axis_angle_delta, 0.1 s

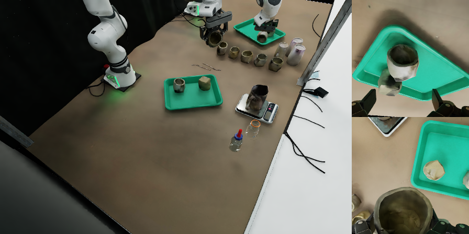R 481 -243 271, 11 7 -99, -65 -75 -12, 80. L 622 297 124, -14 62 -77, -97 -23 -1, 90. Camera 853 -1139 865, -37 48 -79, 84 54 -6

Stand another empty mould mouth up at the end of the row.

right position: -1.8 6.5 1.1; rotation: -0.64 -0.76 0.15 10.1; gripper: 4.0
left position: 0.7 1.1 -1.4; rotation: 0.47 0.75 -0.46 0.9; gripper: 9.0
